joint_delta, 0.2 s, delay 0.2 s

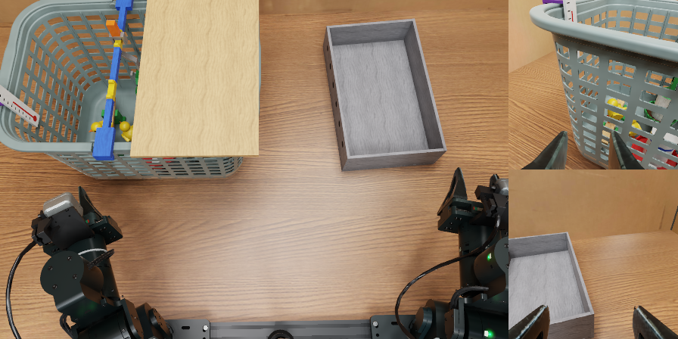R joints -12 12 14 -12 0 0, 237 -302 224, 96 -21 -18, -22 -98 0, 53. L joints 27 13 14 -12 3 0, 223 351 226, 90 39 -19, 40 -91 3, 25. Camera 21 35 895, 34 3 -94, -2 -100 -4

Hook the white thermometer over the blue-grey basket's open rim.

R500500500500500500501 L490489492504477498501
